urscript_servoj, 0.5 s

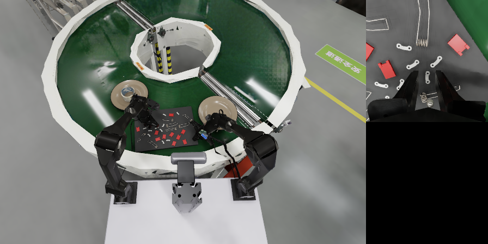R joints 29 100 -56 34 46 50, 255 -67 29, -2 44 -90, 73 62 29, 0. L joints -18 109 -80 0 68 17, 345 193 36, -2 0 -100, 56 83 -1, 23. Camera -138 11 997, 46 -2 -89, -4 -100 0
servoj([0.5014, 1.7367, -0.9758, 0.5973, 0.8041, 0.8792]) # right
rq_move(255) # right
servoj([-0.3121, 1.9050, -1.4031, -0.0007, 1.1786, 0.2888]) # left
rq_move(188) # left

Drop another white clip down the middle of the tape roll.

servoj([0.5057, 1.7618, -0.9595, 0.6045, 0.7711, 0.8684]) # right
servoj([-0.3138, 1.9324, -1.3711, -0.0005, 1.0887, 0.2795]) # left
rq_move(187) # left
